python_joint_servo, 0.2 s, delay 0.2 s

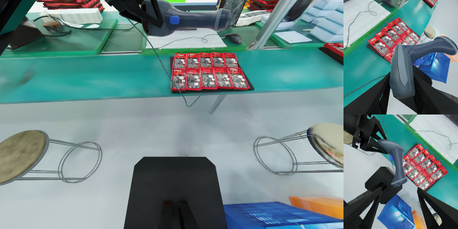R joints -132 36 93 -106 -127 -28 79, 481 -79 325, 22 31 -93, 71 -70 -7, 79. L joints 85 -41 -61 112 104 22 -71, 532 69 215, 22 -65 -73, -77 -57 27, 41. Torso joints 180. Base. Camera 217 25 305, 50 0 -87, 0 -100 0
right.servo_j([-2.299, 0.636, 1.623, -1.858, -2.221, -0.481, 1.372])
right.gripper.move(0.079)
left.servo_j([1.489, -0.724, -1.059, 1.954, 1.823, 0.389, -1.241])
left.gripper.move(0.041)
torso.move(0.180)
base.move(0.000, 0.000, 0.000)

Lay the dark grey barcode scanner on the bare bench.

right.servo_j([-2.285, 0.617, 1.597, -1.859, -2.207, -0.514, 1.376])
right.gripper.move(0.080)
left.servo_j([1.497, -0.696, -1.079, 1.942, 1.836, 0.394, -1.210])
left.gripper.move(0.005)
base.move(0.000, 0.000, 0.001)
